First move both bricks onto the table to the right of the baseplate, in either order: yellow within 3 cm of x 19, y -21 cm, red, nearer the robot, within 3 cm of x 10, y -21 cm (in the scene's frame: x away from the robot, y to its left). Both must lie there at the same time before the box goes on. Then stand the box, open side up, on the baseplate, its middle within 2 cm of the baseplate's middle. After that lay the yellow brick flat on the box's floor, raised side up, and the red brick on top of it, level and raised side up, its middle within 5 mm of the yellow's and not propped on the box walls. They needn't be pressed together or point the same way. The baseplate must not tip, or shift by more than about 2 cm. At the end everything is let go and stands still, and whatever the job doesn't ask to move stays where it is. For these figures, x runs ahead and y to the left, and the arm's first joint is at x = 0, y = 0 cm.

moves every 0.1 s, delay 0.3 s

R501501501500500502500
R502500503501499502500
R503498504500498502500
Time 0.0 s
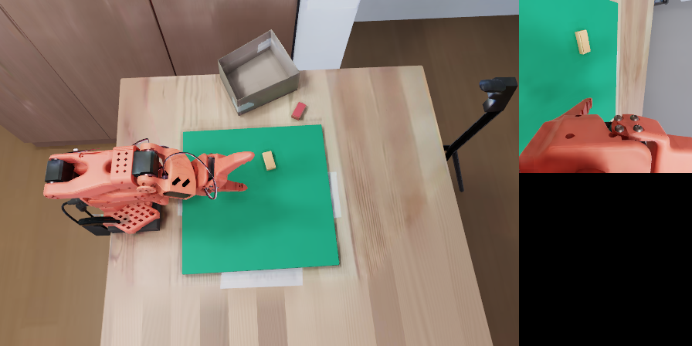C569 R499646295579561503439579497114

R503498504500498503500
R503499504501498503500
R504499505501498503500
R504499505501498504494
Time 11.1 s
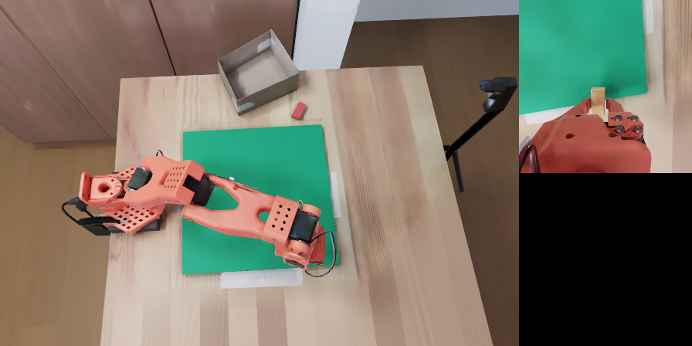C569 R518656268504600498401504514014

R484501474500519500490
R482502475501520500490
R483502477501519500490
R489502486500512500490
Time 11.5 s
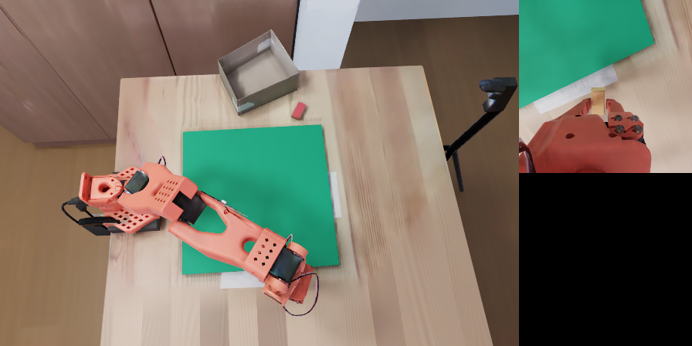C569 R511656255503600498410504544014

R492507490501508501490
R491511490501508501490
R490511489501508501490
R493508493501506501490
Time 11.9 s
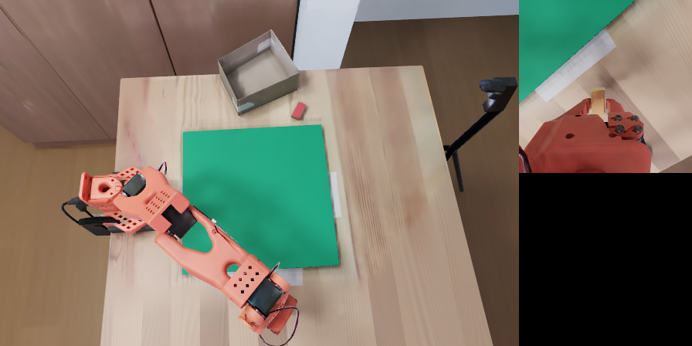C569 R506657249502600498420503559014

R495510496501504501490
R498510498
R499510499501501501490
R499510500
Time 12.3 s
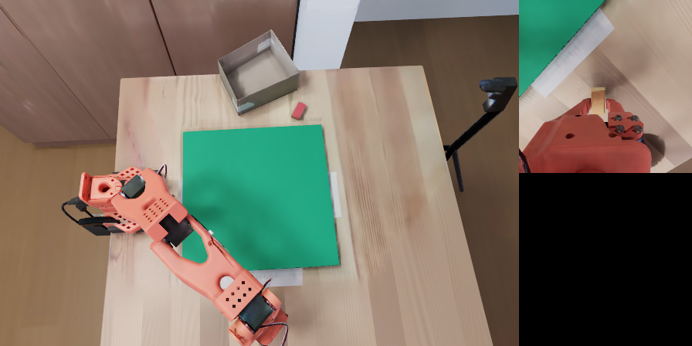C569 R503660245502600498424502566014

R499509499
R500505498
R499505499
R499506500
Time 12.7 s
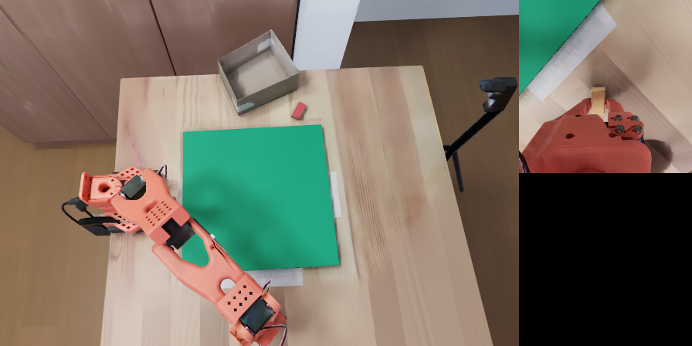C569 R503663245501600500425501566014

R499505500
R499503500
hold
hold
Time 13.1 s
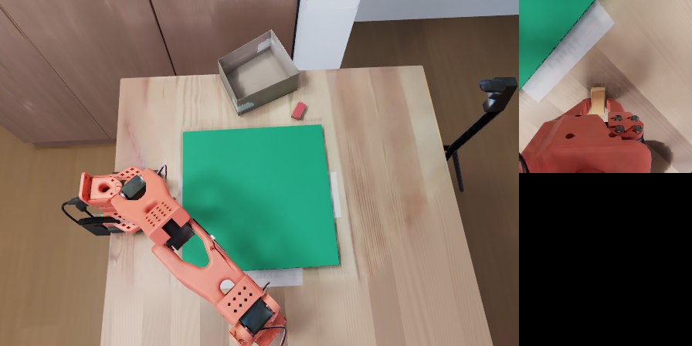C569 R503665245501600500425501566014

hold
hold
R500501500501501501514
R500501500501500501514
R500500500500500500512
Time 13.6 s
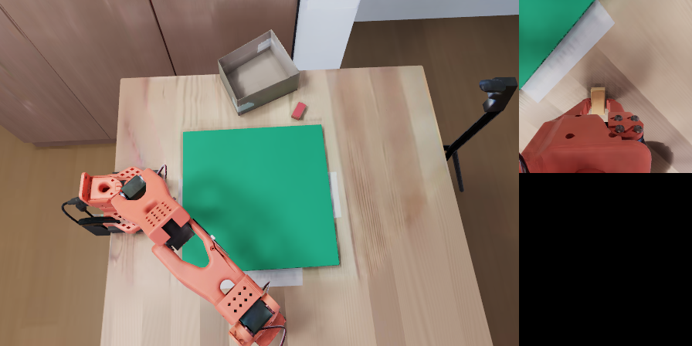C569 R503665245501600499425501566014

hold
hold
hold
hold
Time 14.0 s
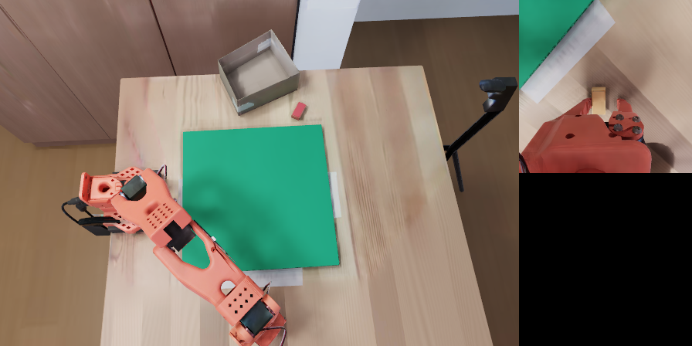C569 R502666245500600500425500566027

R500489501
R500479503
R502479506500492500500
R505482509499484499500
R507487514500480499500
R509492518500480500500
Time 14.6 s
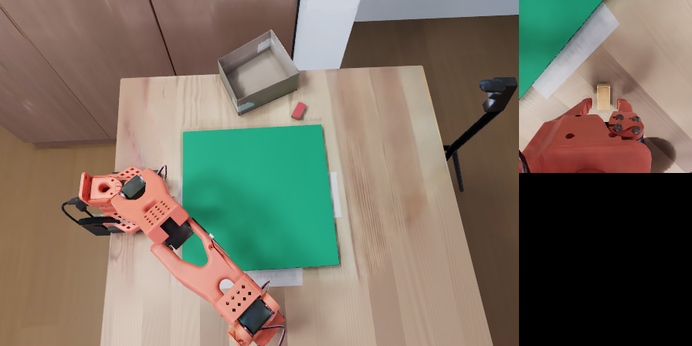C569 R501661246498600502424498565027

R507498520501480501500
R507498519500479500500
R507499519500479500500
R507499519500480500500
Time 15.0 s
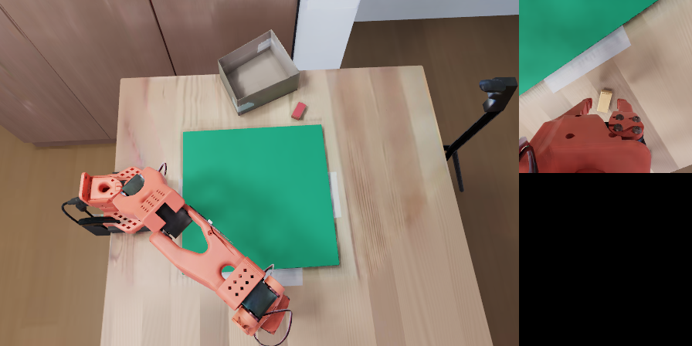C569 R504656252499600501409498542027

R507500519500480500500
R507500518500479500500
R507499518499479499500
R507499518499480499500
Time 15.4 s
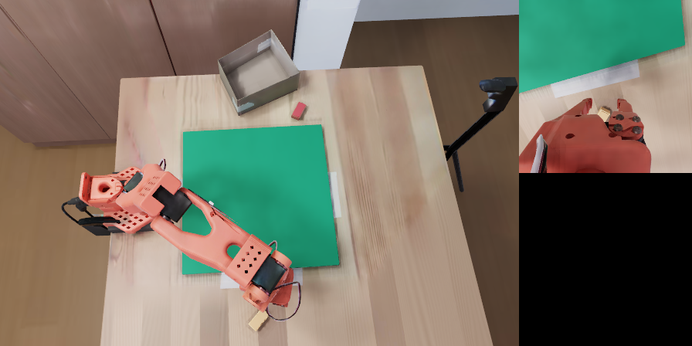C569 R506656259498600501401498515027

R506499518500479500500
R506499518500479499500
R506499518499480499500
R506500519500479500500
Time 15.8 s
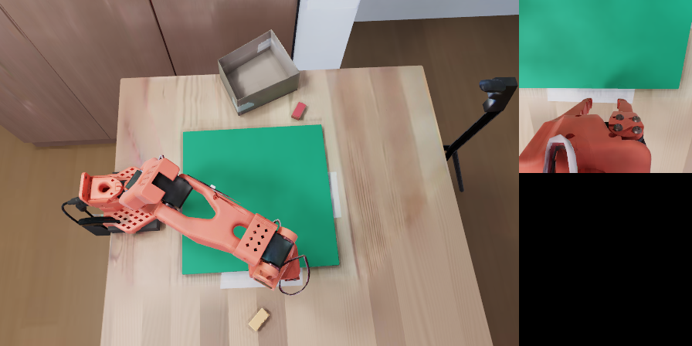C569 R508656265498600501401498489027

R506499519500479500500
R506499518500479499500
R505499518500480499505
R505499518500480500505
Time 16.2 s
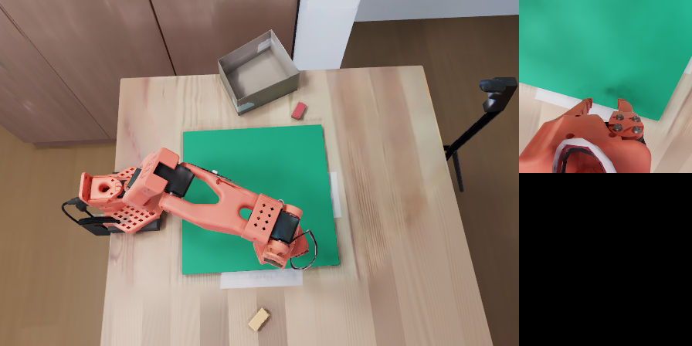C569 R511656273498600501409498458027

R506499518500479500500
R505499518500479500500
R505499519500480500500
R505500519500480500500
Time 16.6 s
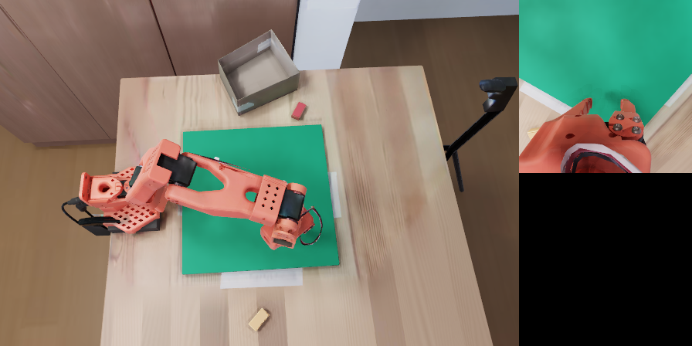C569 R513655280499600500425499434031

R505500519500479500500
R504500518500479500500
R504500519500479501500
R505500519500479501500
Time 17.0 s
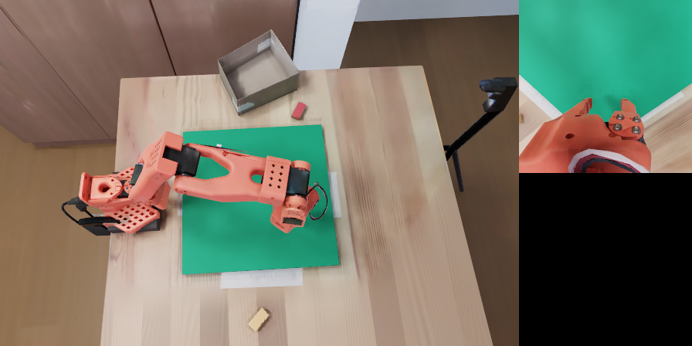C569 R515655286500600499443500418031

R505499519500480500500
R505499519500480500500
R504500519500480500500
R504500519500480499500
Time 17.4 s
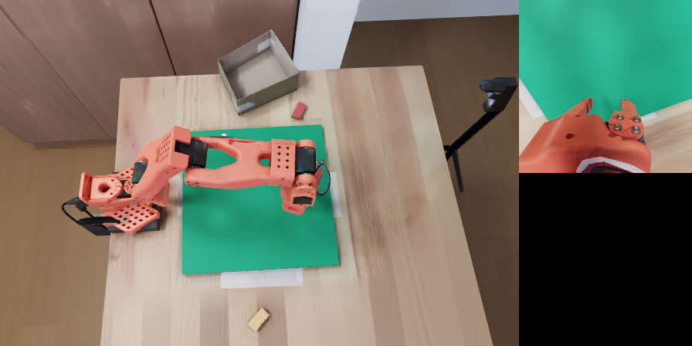C569 R517655294500600499473499404031

R504500519500480497505
R504499519500481496505
R505500519500481495500
R506500520500480494500
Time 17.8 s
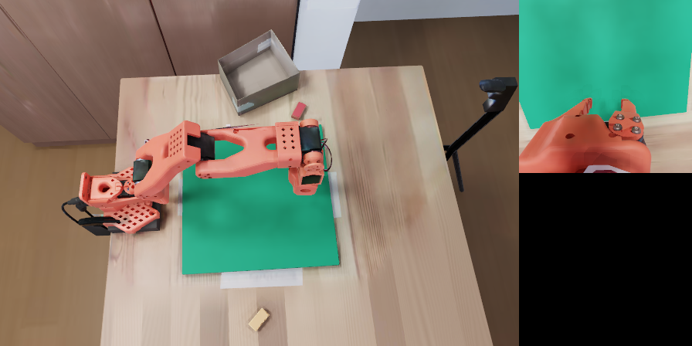C569 R518655302501600499500499400033

R505500520500480494500
R505500521500480493500
R504500521500481493500
R503500521500481493500
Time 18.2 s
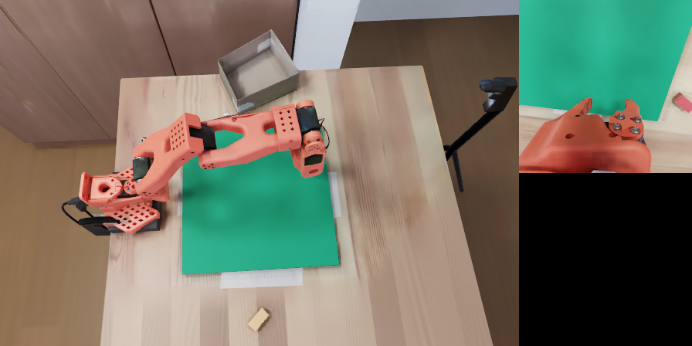C569 R520654309508600500527498404036

R503500520500481493500
R502501521499481493500
R502500522499481493500
R501500522499480494500
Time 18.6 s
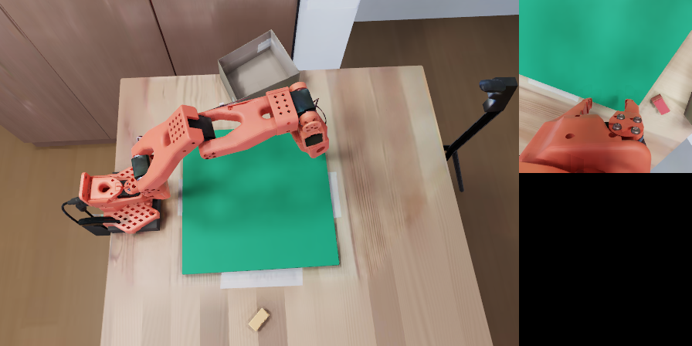C569 R522654317518598504551494414036

R500503523501487494500
R499504523503494495500
R497504519502496497500
R498503514502497498500
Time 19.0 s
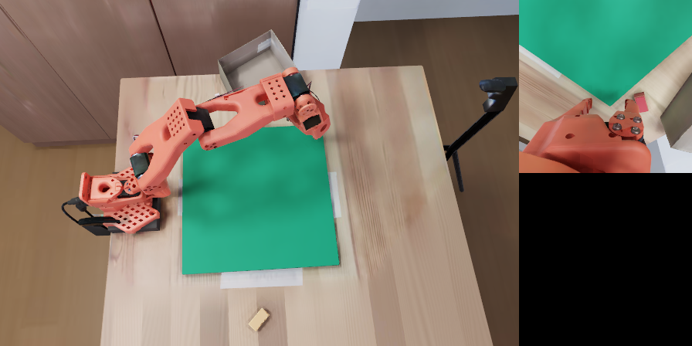C569 R523654326527596510569488429036

R497506511
R496508509
R496507508
R497506507
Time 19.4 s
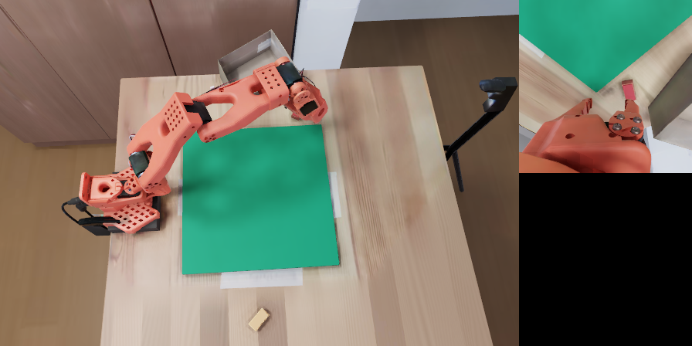C569 R523655331530594514571487431036

R497507508500499501500
R497505508
R498504507
R499502506
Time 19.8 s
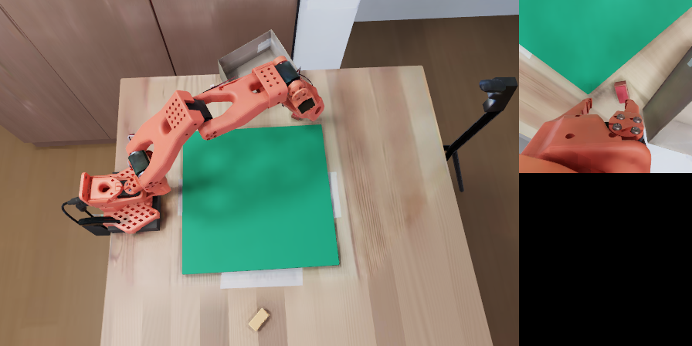C569 R521658333528595513572489431036

R499501504
R500500503
R500500503
R499500503
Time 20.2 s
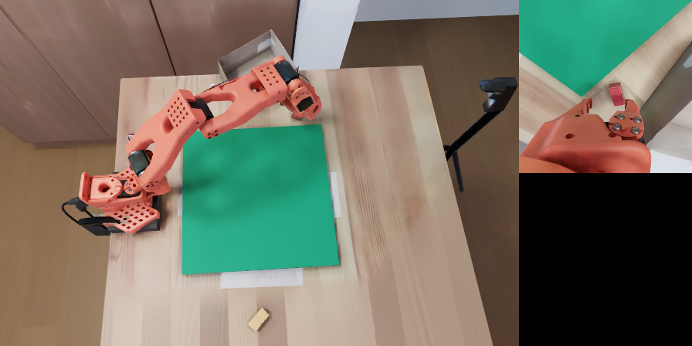C569 R521659335527595514572489432036

R499501502
hold
hold
hold
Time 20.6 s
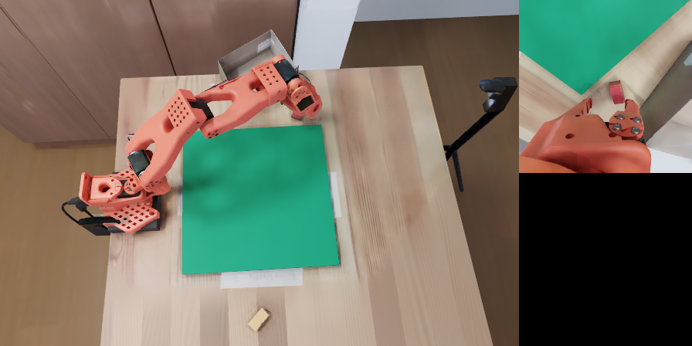C569 R521659335528595514572489432036

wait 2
R499505502500501500500
R497511506500500501500
R497514504
R498514502500500501500
R499510500
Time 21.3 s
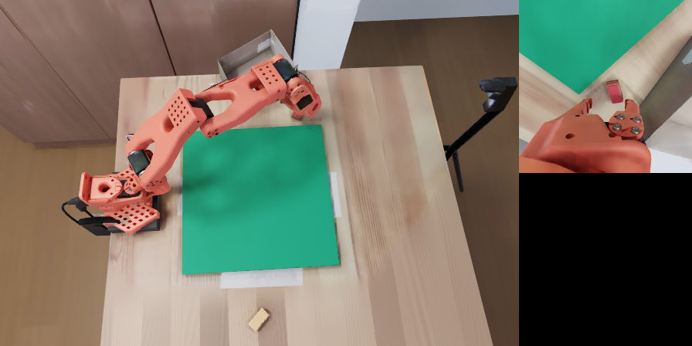C569 R520661337527595515572490432036

R499506500
R500502500500500501464
R500502500500500501464
R499501499500500500476
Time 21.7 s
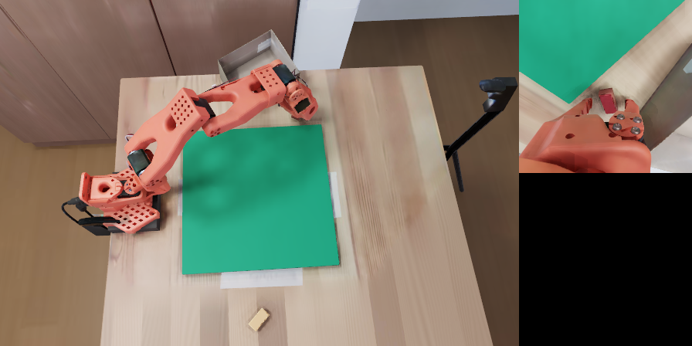C569 R520665337527595515572490432036

R499500499500500500486
R499501499499500501486
R500500500500500500486
R501494499
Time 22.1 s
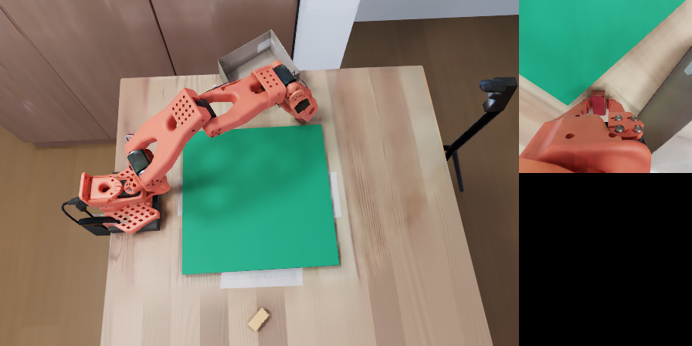C569 R520665337526595514572490432015

R502488498
R502485496500500499490
R503482498501500497490
R502488499
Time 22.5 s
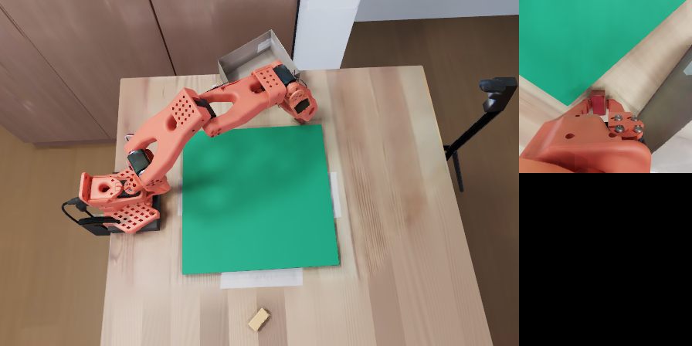C569 R519665337524596513573491432015

R501496499
R501498499
R501498499
R501498499
